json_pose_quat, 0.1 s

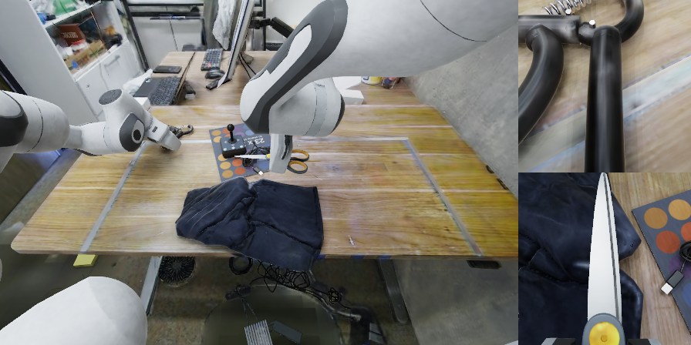R 489 -5 174, 2 23 -97, 100 -7 1, 25. L 727 398 17, 34 -18 -92, -47 -88 0, 21. Camera 11 24 616, 69 1 -73, 0 -100 -2
{"right": {"position": [0.489, -0.005, 0.174], "rotation": [0.077, -0.725, -0.679, -0.087], "gripper": 0.025}, "left": {"position": [0.727, 0.398, 0.017], "rotation": [0.046, 0.951, -0.238, 0.190], "gripper": 0.021}}

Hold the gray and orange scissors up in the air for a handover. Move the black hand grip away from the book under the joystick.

{"right": {"position": [0.488, 0.008, 0.172], "rotation": [0.075, -0.701, -0.705, -0.073], "gripper": 0.000}, "left": {"position": [0.731, 0.397, 0.019], "rotation": [0.054, 0.946, -0.253, 0.193], "gripper": 0.000}}
